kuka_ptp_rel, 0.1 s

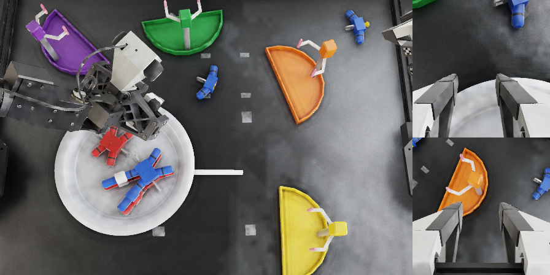R joints -34 -50 46 -11 54 20, 163 -275 260, 47 44 -77, 65 -76 -4, 33. L joints 8 5 43 58 26 -87, 135 99 70, 43 -39 -82, -69 -73 -2, 33. Camera -160 2 802, 28 0 -96, 0 -100 0

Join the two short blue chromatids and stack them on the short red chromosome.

R: PTP_REL {A1 -2.11, A2 -0.32, A3 1.14, A4 0.10, A5 -0.84, A6 -0.07}
R: GRIP(33.6)
L: PTP_REL {A1 -0.02, A2 0.80, A3 -0.72, A4 0.14, A5 -0.02, A6 -0.18}
L: GRIP(34.1)
